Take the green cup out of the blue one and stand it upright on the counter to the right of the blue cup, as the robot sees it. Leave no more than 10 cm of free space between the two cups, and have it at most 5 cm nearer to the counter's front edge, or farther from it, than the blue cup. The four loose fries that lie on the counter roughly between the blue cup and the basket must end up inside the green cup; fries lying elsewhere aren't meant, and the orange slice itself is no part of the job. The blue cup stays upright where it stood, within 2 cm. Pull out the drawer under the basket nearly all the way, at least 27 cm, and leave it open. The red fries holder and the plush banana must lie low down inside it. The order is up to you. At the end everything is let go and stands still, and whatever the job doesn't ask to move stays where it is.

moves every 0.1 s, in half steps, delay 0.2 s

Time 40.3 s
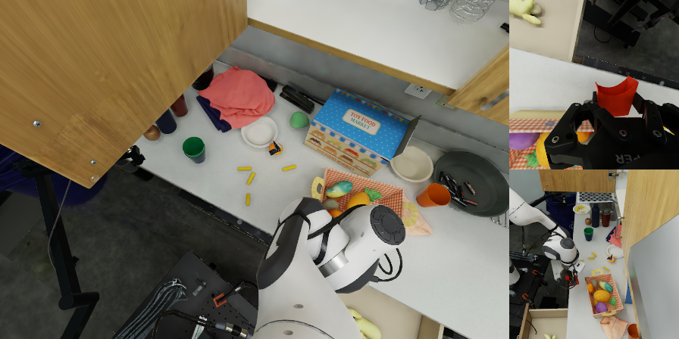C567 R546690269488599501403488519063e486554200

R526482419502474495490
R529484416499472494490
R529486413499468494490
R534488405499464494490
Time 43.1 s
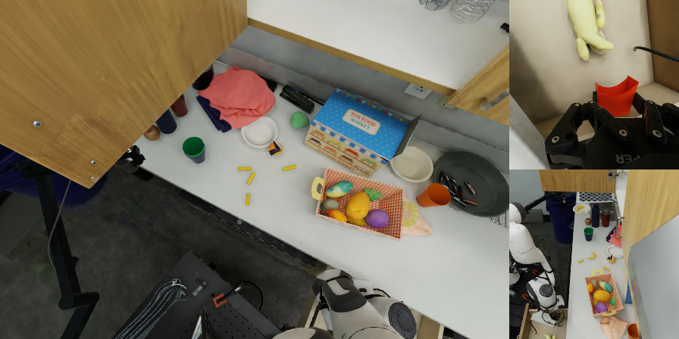C567 R568734219491599492429488431063e517571208

R516564500502494495490
R513556502502496495490
R513546502502496495490
R513528502502498495490
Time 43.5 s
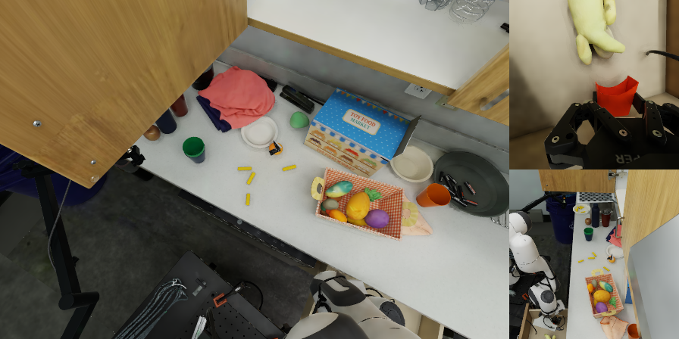C567 R568747218491599491432487427063e526580211

R513514502502498495490
R513502502502498495490
R513496502503498494490
R510494501503498494518
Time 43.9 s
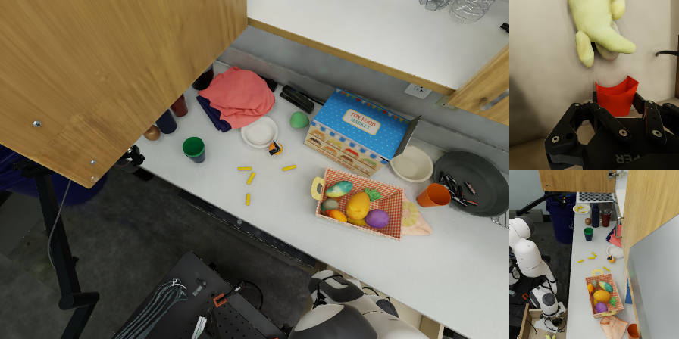C567 R568752218490599491433487427063e529585212

R509494500502498495518
R503494498503498496518
R501494497501498497509
R496496497
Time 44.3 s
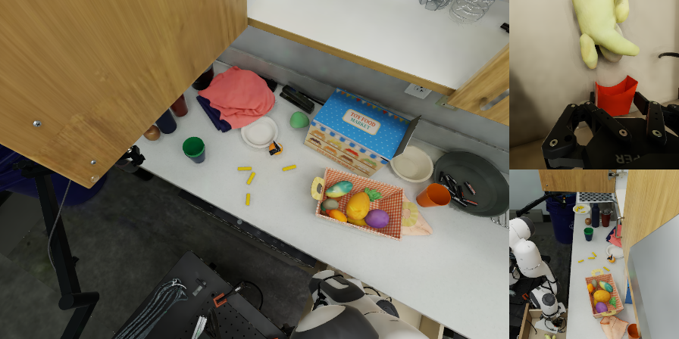C567 R570752219492599492433489427076e530585212

R494496497
R494496497
R495496498
R497494499
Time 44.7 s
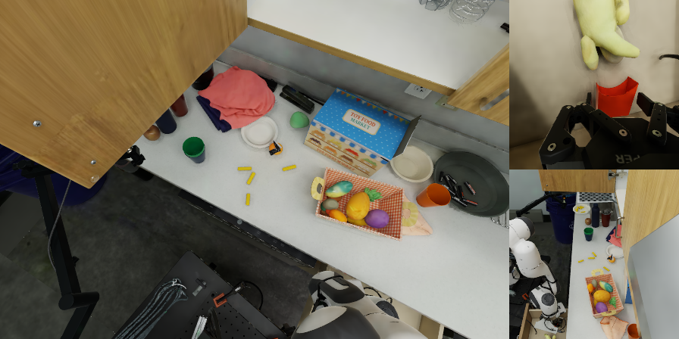C567 R570752219493599492433490427081e530585212

R500494500
R500494500
R500460500
R498426501
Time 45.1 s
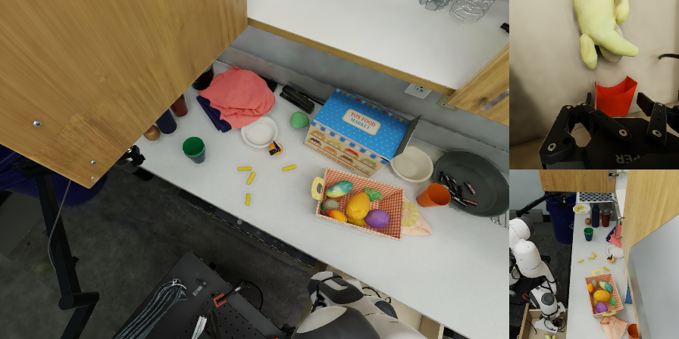C567 R570752219493599492433490426081e529584211

R483384511504502507496
R466354521508506514500
R445342537517508523489
R430342551522510527492
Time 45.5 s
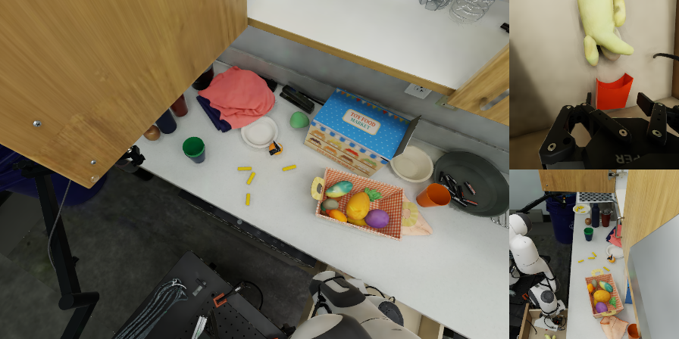C567 R570744220493599493434490426079e525579209

R419350556526512531486
R416360563529512532492
R416366567529512532486
R418368571531510531493
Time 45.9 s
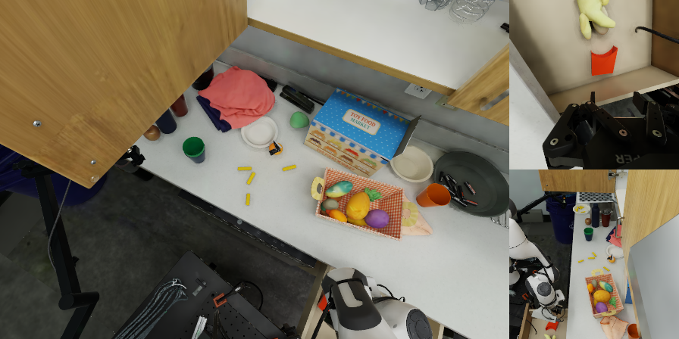C567 R561722227480598503432488427066e511564199

R420368574531510531486
R422366578531510531493
R423364579531510531486
R424362581534512532493
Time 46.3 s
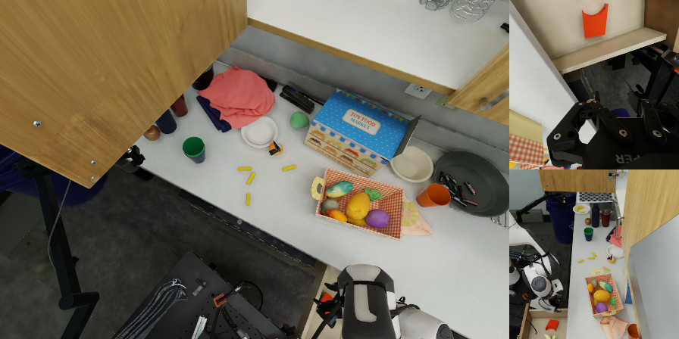C567 R549703235465592517431486429052e497556194

R427362582534512532487
R429362583535512531493
R439376575531510526489
R448390568529510523495
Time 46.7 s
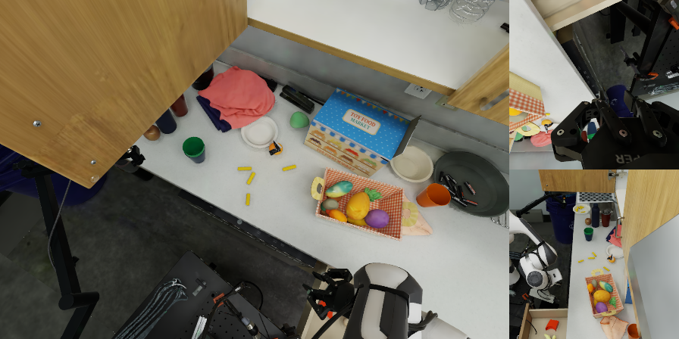C567 R537684245452582530430484431038e485552191

R469424551520508516500
R485452538515508510500
R496472530509508509500
R498480526508506507500
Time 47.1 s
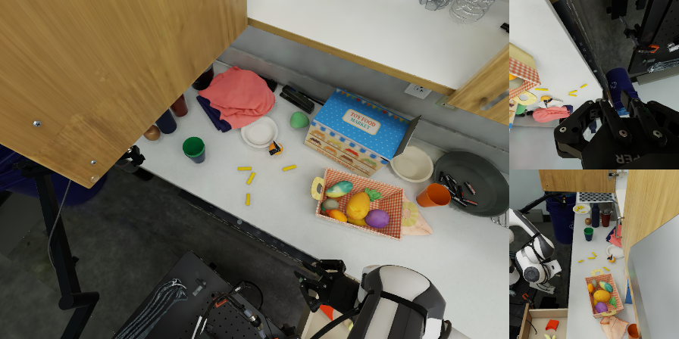C567 R530671251445574538430485430030e477551189

R501480527508506507500
R501480527508506507500
R504482523507504505500
R505486518
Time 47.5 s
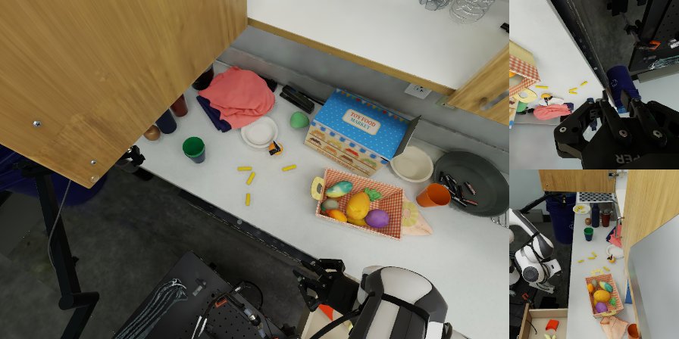C567 R529670252445573541429485431030e476551188

R505490513
R505496509
R504500503
hold
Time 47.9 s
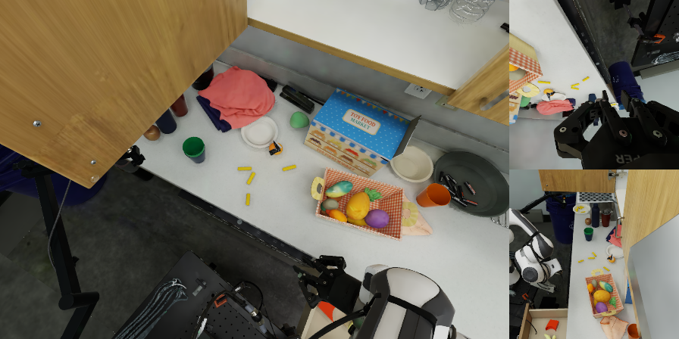C567 R529668254444571544428486432030e476551188

R502504499
R502504499
R502504499
R502504499
R502504499
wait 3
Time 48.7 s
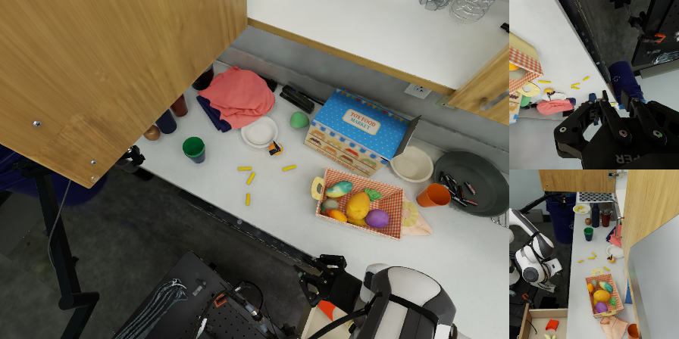C567 R529668254444571544428485432030e477551188

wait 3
R501504513e503500505
R503516560500498496500e521504518
R501532630501494490500e549510539
R484554715505492488500e578520566
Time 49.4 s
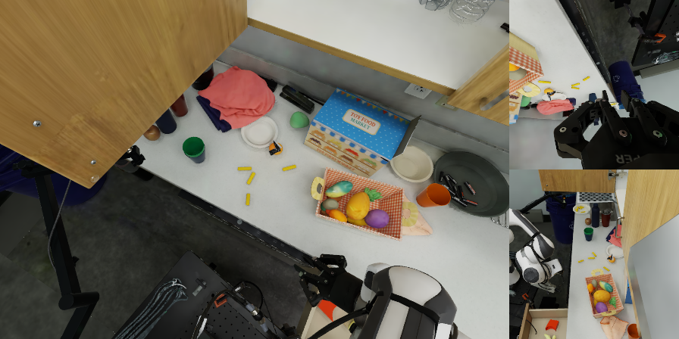C567 R529668255444570544428485432030e478551189

R445570789508490489500e602536597
R446560729506492494500e586532580
R404564755510494501500e590546601
R356558777515500506500e585560615
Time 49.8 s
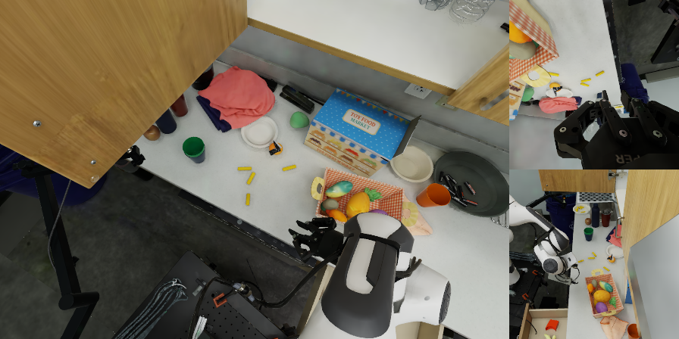C567 R526673283447573544430492429030e485553197

R388542713513502507500e562550591
R328540730511504512500e555564607
R285530727511508519500e544574615
R334518670509510516500e530558586
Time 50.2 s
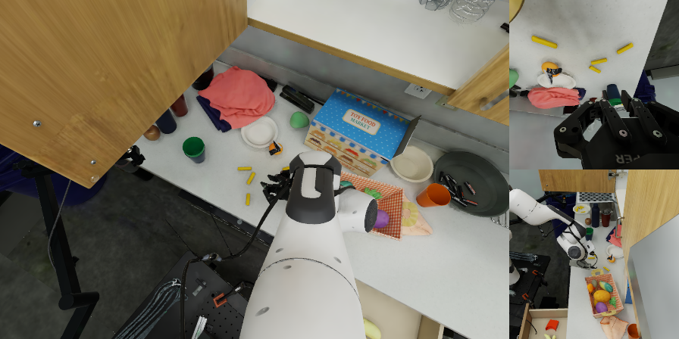C567 R506681320444569546432494427030e495560211

R303516660506510519500e522566593
R303510635503514521500e515568588
R310504615501516522500e508566580
R350502584499514519500e504554564
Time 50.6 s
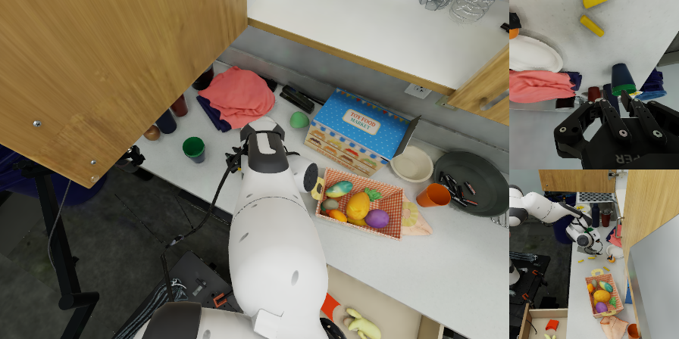C567 R475684346440562550431490428030e498569226

R415502549500510512500e503534539
R473498526498508505500
R505494513501506502500
R511492508
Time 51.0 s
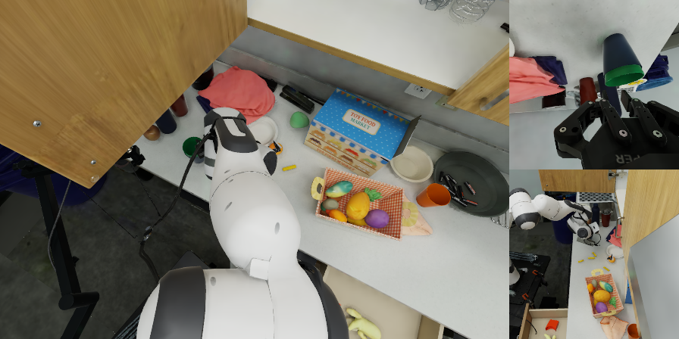C567 R452685357436557552429483431030e499576235

R506492503
R503494501
R502494499
R499494498
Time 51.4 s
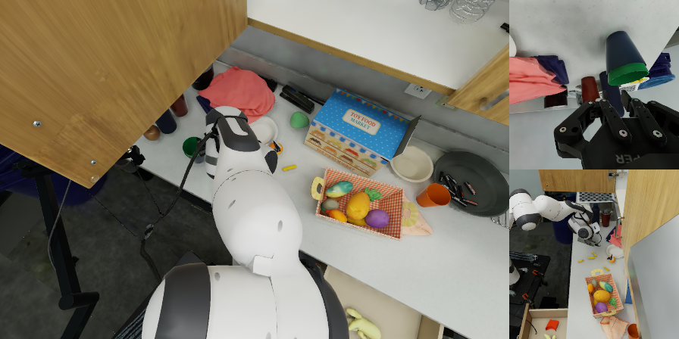C567 R453685359436556553429483432030e499577236

R499494498
R498498497
R500500496
R500502496
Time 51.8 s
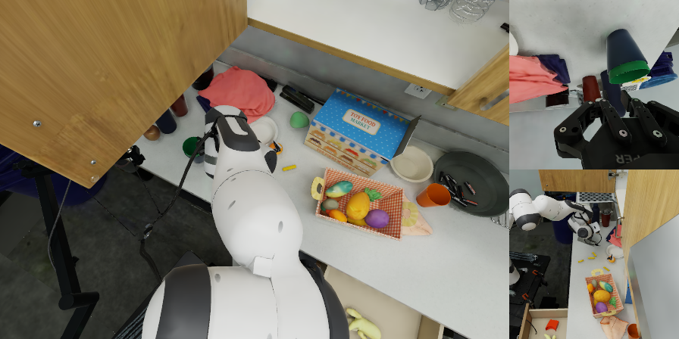C567 R453684359437556554428483433030e499577235

R501502493
R499502494
R499502494
R500500496
hold
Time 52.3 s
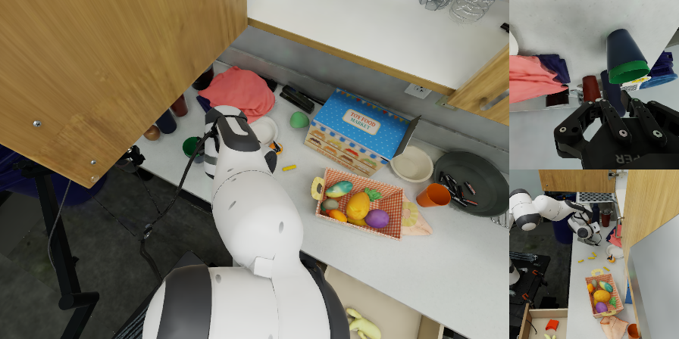C567 R453684359437556554428483433030e499577235

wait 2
R495514507e501512511
R483546519e507538533
R478562526e509552545
R478560526e508550544
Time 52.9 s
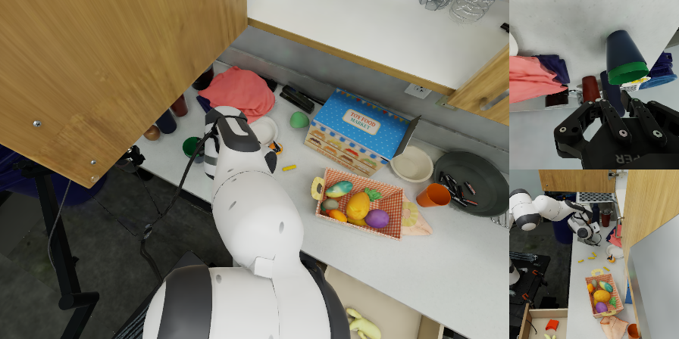C567 R453685359437556554428484433030e500577236

R483544528
R493526529
R499514528
R500508525
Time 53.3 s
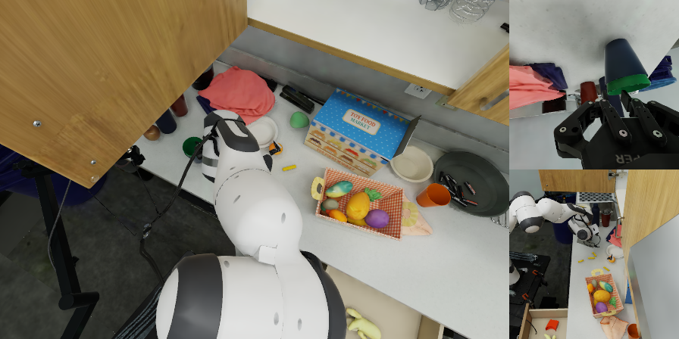C567 R450691359437557553428483432030e501580238

R498508522
R498510517
R498512513
R499510507
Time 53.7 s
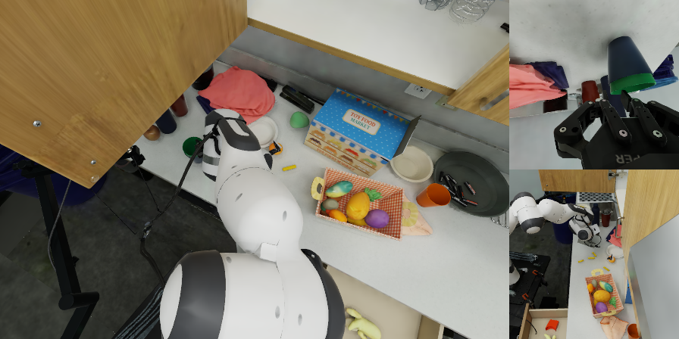C567 R450691361437556554428484433030e501582240

R500506504
R502500499
R502496499
R501496497
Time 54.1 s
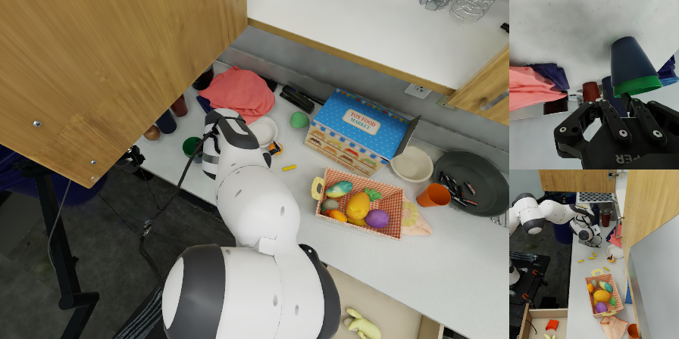C567 R450693362437557554428483433030e500583241

R501496497
R500496496
R500496496
R500496496
R500496496
R500496496
R500496496500500500470
R500496496500500500470
R500496496500500500471
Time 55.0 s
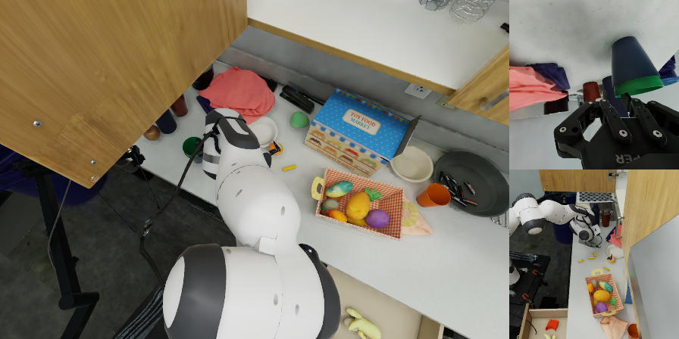C567 R450693363437556554428483433030e500584241

R500496496500500500486
R500498496
R499500494
R499500494
